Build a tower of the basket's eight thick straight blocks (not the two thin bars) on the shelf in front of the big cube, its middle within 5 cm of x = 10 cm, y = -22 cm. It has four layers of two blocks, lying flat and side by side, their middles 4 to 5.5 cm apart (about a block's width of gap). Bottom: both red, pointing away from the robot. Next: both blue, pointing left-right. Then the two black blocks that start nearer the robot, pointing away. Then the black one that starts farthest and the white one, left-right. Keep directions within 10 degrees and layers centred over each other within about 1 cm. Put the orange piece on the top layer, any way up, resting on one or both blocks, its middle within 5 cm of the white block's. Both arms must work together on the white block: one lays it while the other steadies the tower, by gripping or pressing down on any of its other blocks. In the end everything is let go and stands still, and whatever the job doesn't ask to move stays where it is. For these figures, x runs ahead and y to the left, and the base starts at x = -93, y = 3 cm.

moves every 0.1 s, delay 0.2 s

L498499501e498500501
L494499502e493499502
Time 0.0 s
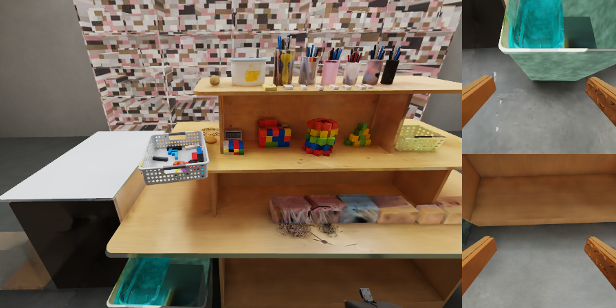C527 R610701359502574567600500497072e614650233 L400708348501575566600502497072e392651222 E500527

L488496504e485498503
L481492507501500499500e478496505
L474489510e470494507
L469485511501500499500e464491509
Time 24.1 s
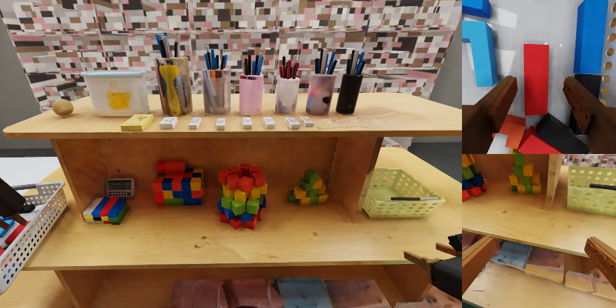C527 R592593327478547586597500525072e637631263 L348611362507595530597486520036e330516269 E500527

L500512499
L500506499500499500495
L500502499500499500495
L500500500500500500491
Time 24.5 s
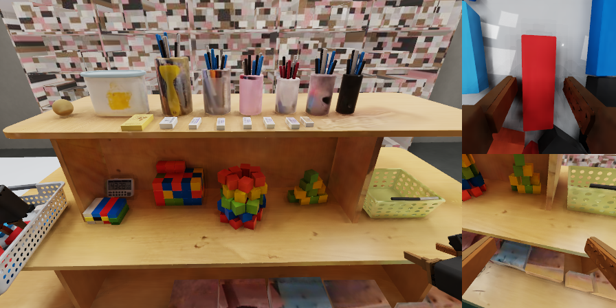C527 R592593327478547586597500525072e637631263 L348616361507595529597486520034e330517270 E500527

L500500500500500500491
L500500500500500500491
L499500500500500500491
L499500500500500500492
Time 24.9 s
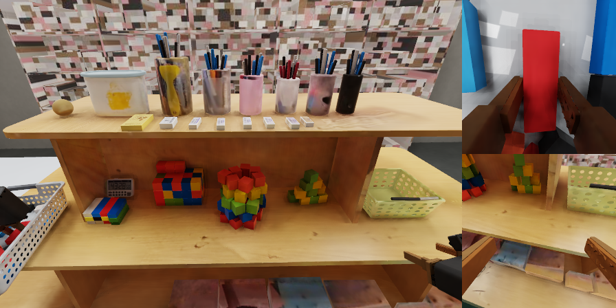C527 R592593327478547586597500525072e637631263 L348617361507595529597486520024e330518271 E500527

L500501500500500500495
L500501500500500500495
L500490500500500500506
L500480500
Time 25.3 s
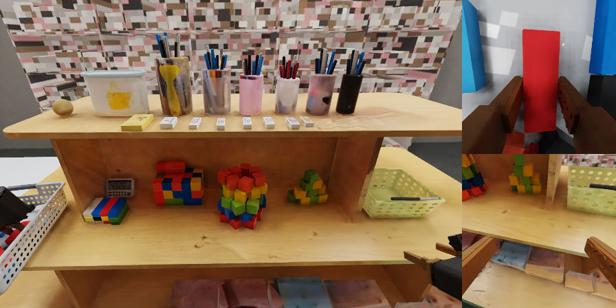C527 R592593327478547586597500525072e637631263 L348617361507595529597486520024e330517270 E500527

L503464501
L506452501
L508461502
L508474501
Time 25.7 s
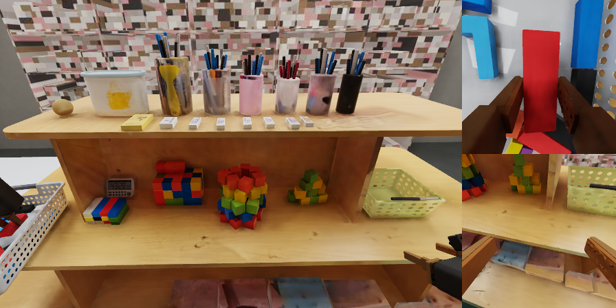C527 R592593327478547586597500525072e637631263 L349606360508596528597486520024e330514268 E500527

L504488501
L501497501
hold
hold
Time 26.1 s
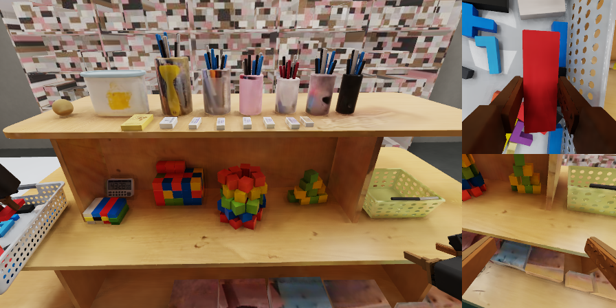C527 R592593327478547586597500525072e637631263 L351596361508595529597486520024e333510266 E500527

L509499498
L519497495
L536493491500502500500
L551490488500503500500
L558492489500504500500
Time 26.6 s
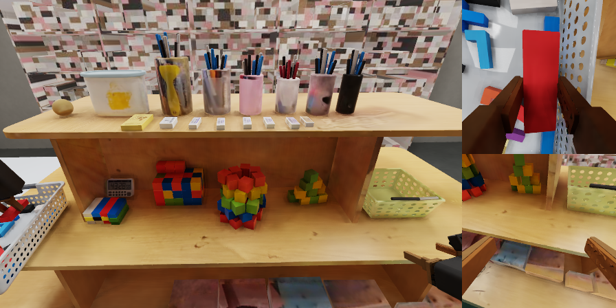C527 R592593327478547586597500525072e637631263 L360595359508595529597486519024e336506266 E500527

L561495490500504501500
L562500494500503501500
L563505498499504501500
L563510500499504501500
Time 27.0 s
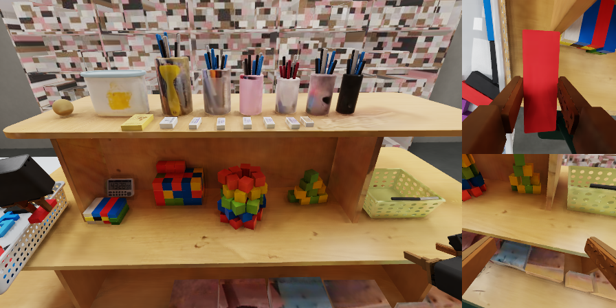C527 R592593327478547586597500525072e637631263 L387592354509595530598486515024e348497269 E500527

L563513502500504500500
L562514501500504500500
L562514502499503501500
L562513502499503501500
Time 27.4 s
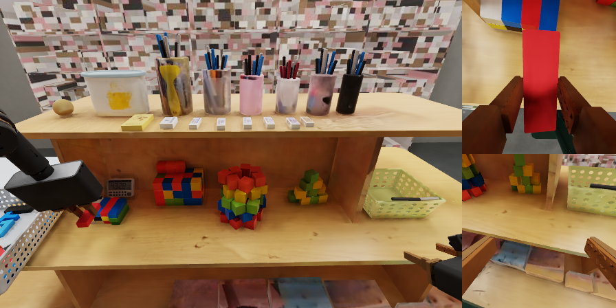C527 R592593327478547586597500525072e637631263 L411596355511595529598486510024e364493278 E500527

L563513502500504501500
L563514502500504501500
L563514502500504500500
L558518502500503500500
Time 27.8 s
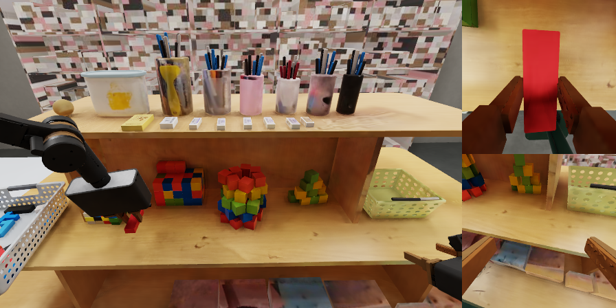C527 R592593327478547586597500525072e637631263 L442602356512595528599486505024e388493288 E500527

L555522502500503501500
L534522500
L514522499
L504512500
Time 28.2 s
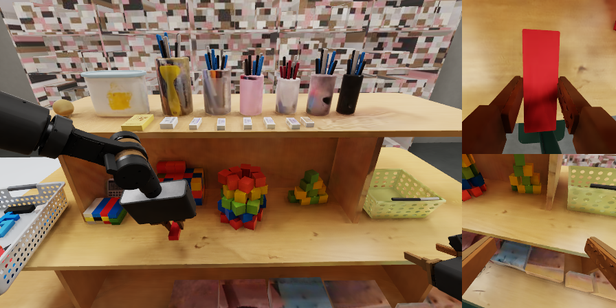C527 R593593327478547586597500525072e637631263 L464610356513595528599486500024e405498294 E500527

L501503499
hold
hold
L499504501
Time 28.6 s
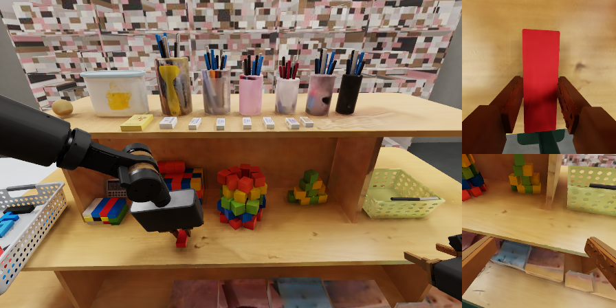C527 R592593327478547586597500525072e637631263 L465613356513595528599487501024e409500295 E500527

L499509502
L499510501
L499510500
L500509500
L500508500
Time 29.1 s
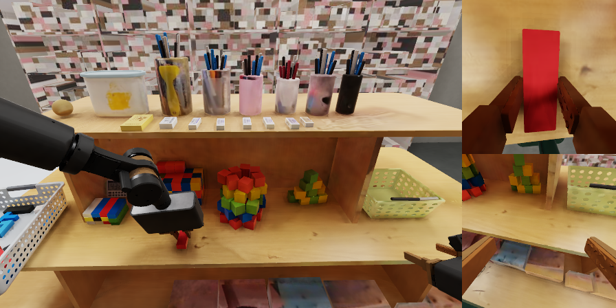C527 R592593327478547586597500525072e637631263 L464616357513595528599486501024e410501296 E500527

L499504500500500500514
L499501500500500500513
L500501500500500500507
hold
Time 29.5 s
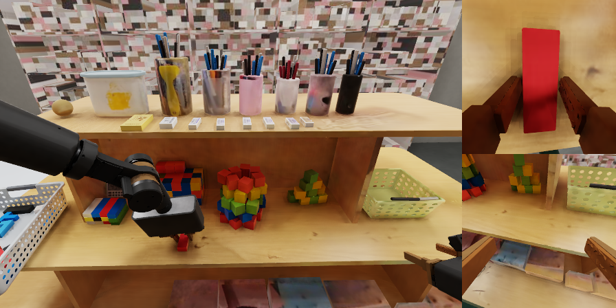C527 R592593327478547586597500525072e637631263 L465618357514595528599486501036e410501296 E500527

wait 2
L499491500
L498482500
L479478496498495499495
L461476492497489498495
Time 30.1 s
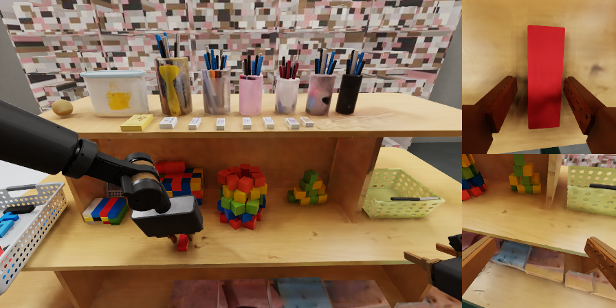C527 R592593327478547586597500525072e637631263 L464616356512595527599487501036e407500295 E500527

L449480490497486498491
L443484488497485498491
L441485488496484498491
L441485488496484498493
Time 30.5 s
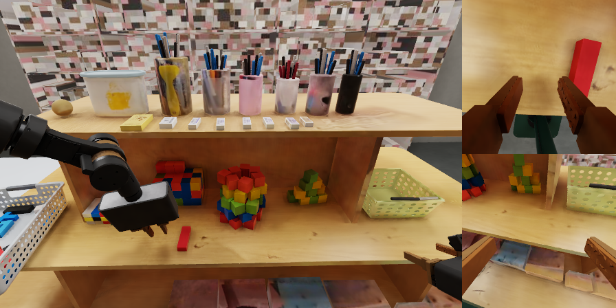C527 R592593327478547586597500525072e637631263 L443607352510596524597485521024e394493289 E500527

L443485488496484498500
L442485488496483498500
L442486488497484498500
L442486487497484498500
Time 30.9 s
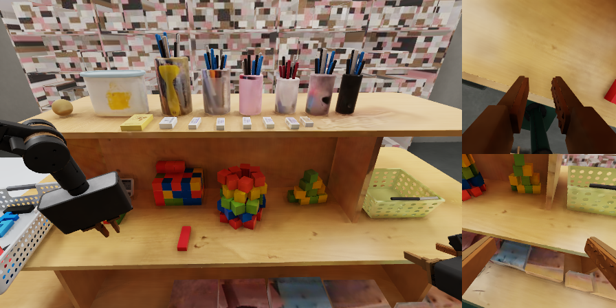C527 R592593327478547586597500525072e637631263 L421602347506598520590485542017e379489281 E500527

L442487487496484498500
L442488488496484498500
L442492488497483497500
L441495488498483496500
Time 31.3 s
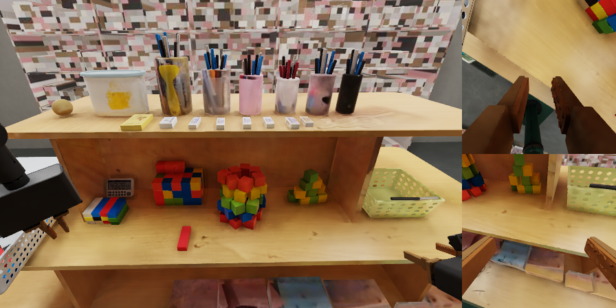C527 R592593327478547586597500525072e637631263 L395597341504599515576487564017e364487270 E500527

L440501493498484496500
L440505499498484496500
L453520505498487497500
L466534509499490498500
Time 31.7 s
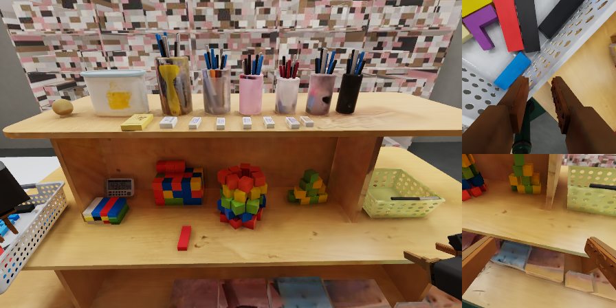C527 R592593327478547586597500525072e637631263 L368596338505599512557487581017e351491263 E500527

L484531505499495499500
L497524502
L500513500
L500504499
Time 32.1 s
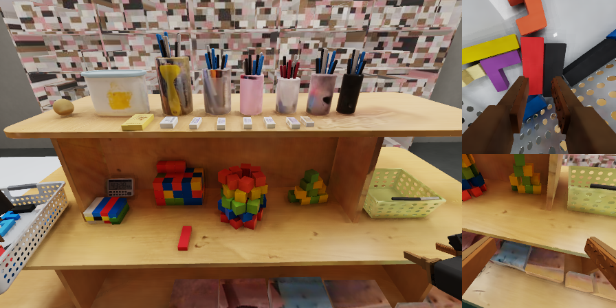C527 R592593327478547586597500525072e637631263 L356607341506599512547486587017e344497266 E500527

hold
hold
L500505500500499500483
L501510501500499499483
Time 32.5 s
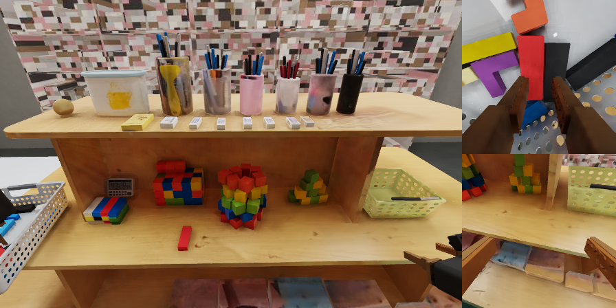C527 R592593327478547586597500525072e637631263 L356609341506599512547486587017e344498268 E500527

L501512501500500500493
L501512500
L500510499
L500508500
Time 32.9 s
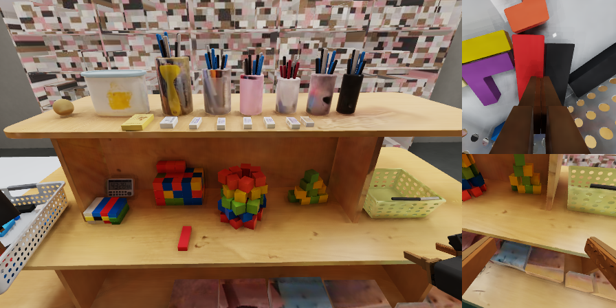C527 R592593327478547586597500525072e637631263 L357613341507599513546486588000e344499269 E500527

L500505500
hold
L495501502
L490500505
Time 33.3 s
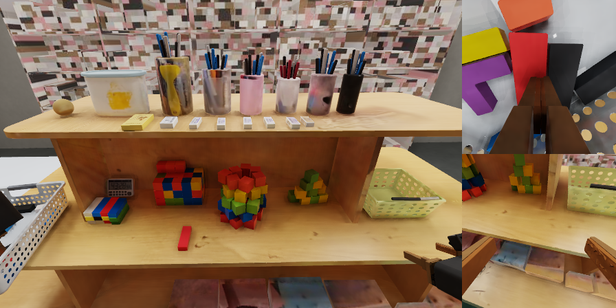C527 R592593327478547586597500525072e637631263 L357615341506599513546486588000e344499270 E500527

L485501508
L482501510
L484501509
L488502507
